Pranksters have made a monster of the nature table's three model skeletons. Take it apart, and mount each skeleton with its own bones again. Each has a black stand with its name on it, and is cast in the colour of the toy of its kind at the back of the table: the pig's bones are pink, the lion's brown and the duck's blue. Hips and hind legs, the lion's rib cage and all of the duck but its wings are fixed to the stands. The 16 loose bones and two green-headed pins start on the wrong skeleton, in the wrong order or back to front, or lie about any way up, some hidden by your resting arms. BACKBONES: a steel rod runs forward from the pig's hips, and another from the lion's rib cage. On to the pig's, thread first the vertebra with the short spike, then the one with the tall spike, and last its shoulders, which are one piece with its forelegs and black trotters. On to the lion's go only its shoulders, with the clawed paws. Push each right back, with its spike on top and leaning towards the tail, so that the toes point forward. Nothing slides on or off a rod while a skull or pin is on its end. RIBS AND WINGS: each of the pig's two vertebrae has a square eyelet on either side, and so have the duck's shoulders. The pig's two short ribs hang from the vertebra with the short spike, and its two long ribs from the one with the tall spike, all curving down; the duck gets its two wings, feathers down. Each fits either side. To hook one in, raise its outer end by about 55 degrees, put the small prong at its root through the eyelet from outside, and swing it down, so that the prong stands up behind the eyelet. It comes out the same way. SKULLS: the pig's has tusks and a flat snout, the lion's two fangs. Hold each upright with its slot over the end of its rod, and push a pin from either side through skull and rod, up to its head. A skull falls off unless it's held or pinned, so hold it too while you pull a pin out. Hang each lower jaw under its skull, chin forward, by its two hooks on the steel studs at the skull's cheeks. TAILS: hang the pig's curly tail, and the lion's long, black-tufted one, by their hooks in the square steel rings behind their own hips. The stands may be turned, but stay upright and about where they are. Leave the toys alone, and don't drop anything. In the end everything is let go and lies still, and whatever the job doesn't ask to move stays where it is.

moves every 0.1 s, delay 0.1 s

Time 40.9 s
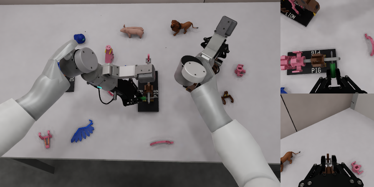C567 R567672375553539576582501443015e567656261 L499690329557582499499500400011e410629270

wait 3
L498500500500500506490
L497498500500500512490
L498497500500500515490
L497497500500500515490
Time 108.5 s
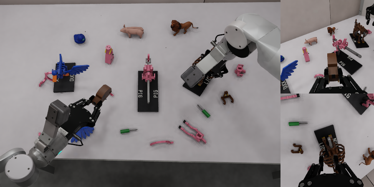C567 R552674345489598515439481577023e599589265 L467670321556526579582500442021e373624219

R506487481499521522500
R507489481499520522500
R508492480499520521500
R507501480499520521500
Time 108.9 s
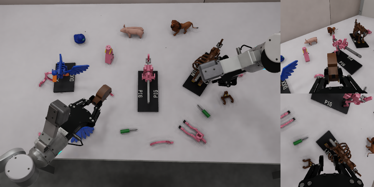C567 R554669337463590522475467591023e613592251 L467670321556526579582500442021e373624219

R506507480499520522500
R508517478498521522500
R508524478498521521500
R508533477497520521500
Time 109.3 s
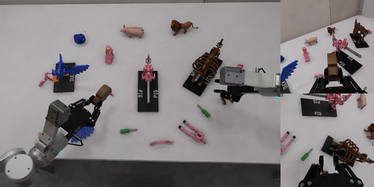C567 R557672330445575538515465592023e623600236 L467670321556526579582500442021e373624219

R508538477497520522500
R509541477496520521500
R509542476496520521500
R508541476497520521500
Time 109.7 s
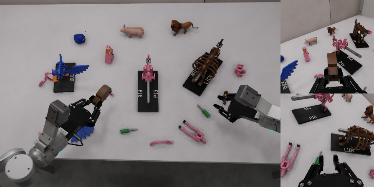C567 R559685323437555555552477582023e626606227 L467670321556526579582500442021e373624219

R509542475496520521500
R505537482496516516500
R501532488497512511500e496520509
R495519498499506506500e496516509
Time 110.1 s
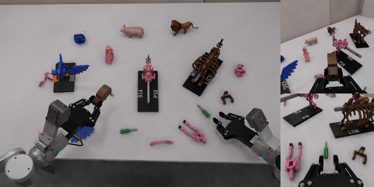C567 R562699316441539571576496565023e625612228 L467670321556526579582500442021e373624219

R493513504
R495503506
R499500502
hold
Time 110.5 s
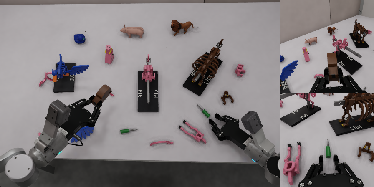C567 R560704317442538572578499563023e624616232 L467670321556526579582500442021e373624219

hold
R496503506
R493505510
R492503509
R494503507
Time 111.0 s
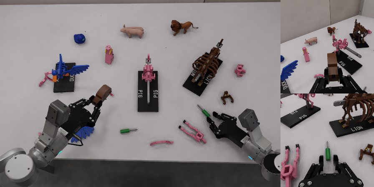C567 R558705319442538572578499563023e623617234 L467670321556526579582500442021e373624219

R495504506
R495504506
R497502504
R496502504
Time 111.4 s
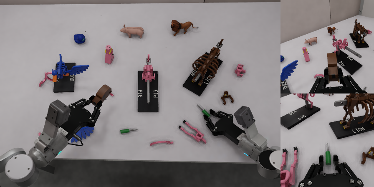C567 R556706322442538572578499563023e621618237 L467670321556526579582500442021e373624219

R496503505
R496502505
R498501503500500500492
R498501502500500500492
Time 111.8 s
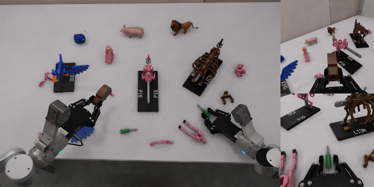C567 R555707323442538572578499563021e621619239 L467670321556526579582500442021e373624219

R499501501500500500480
R500500501500500500484
R500500501500500500490
R500500501500500500490
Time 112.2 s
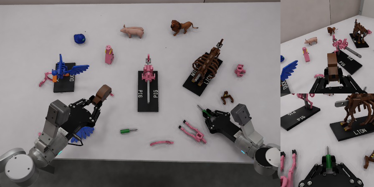C567 R555707324442538572578499563011e621619239 L467670321556526579582500442021e373624219

R500500500500500500490
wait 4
R499490500
R499481500
R500474502
R500473502
R499483502
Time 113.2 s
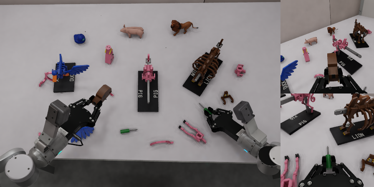C567 R555700323442539572578499563011e622616236 L467670321556526579582500442021e373624219

R499493502
hold
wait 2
R504492509503495497490 L512498502
R508485517507490494490 L524496504
